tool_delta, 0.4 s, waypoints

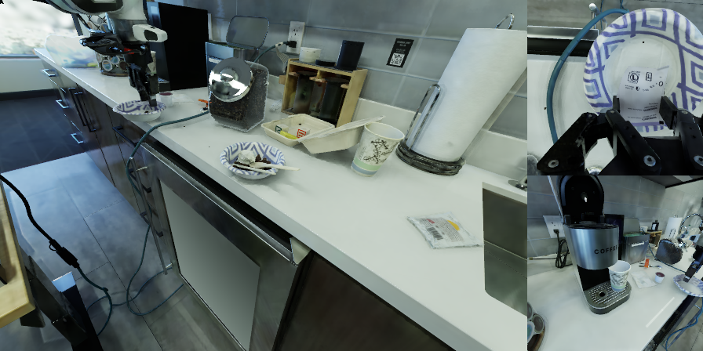R -354 230 711, 3 100 4, -77 0 63, 52. Camera 282, 5 56 82, 100 -10 0

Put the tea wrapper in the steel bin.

R367498380503474505460
